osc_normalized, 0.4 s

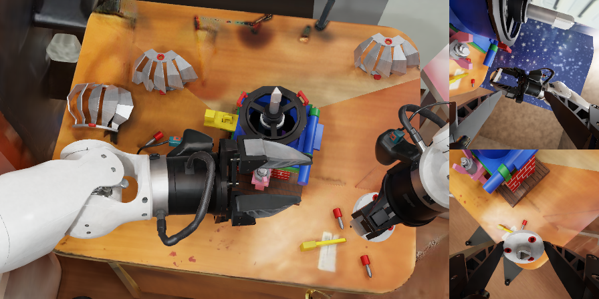R 342 -197 90, 6 27 -96, 56 -80 -19, 68. L 358 -75 190, 7 -99 -8, 28 -6 96, 81. Camera 95 19 924, 39 -1 -92, -2 -100 0

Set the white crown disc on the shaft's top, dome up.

[0.019, 0.086, 0.114, 0.226, -0.163, 0.053, 0.34, 0.000, 0.000, 0.001, 0.000, 0.000, 0.000, -0.97]
